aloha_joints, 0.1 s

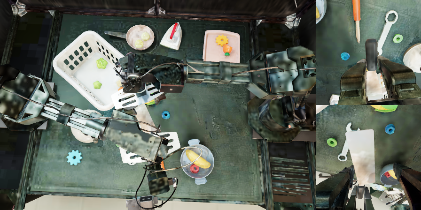R joints 2 29 -32 6 97 67, -36 11 192, -11 -7 -99, 41 -91 2, 62. L joints -19 34 -35 5 97 55, -139 -5 166, 8 5 -100, -30 95 2, 17. Camera -189 -25 795, 26 0 -97, 4 -100 1
[-0.338, 0.591, -0.613, 0.085, 1.693, 0.959, 0.26, 0.030, 0.508, -0.566, 0.101, 1.687, 1.177, 0.99]

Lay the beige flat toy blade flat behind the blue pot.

[-0.321, 0.607, -0.657, 0.084, 1.706, 1.020, 0.00, 0.019, 0.527, -0.634, 0.117, 1.721, 1.162, 0.99]
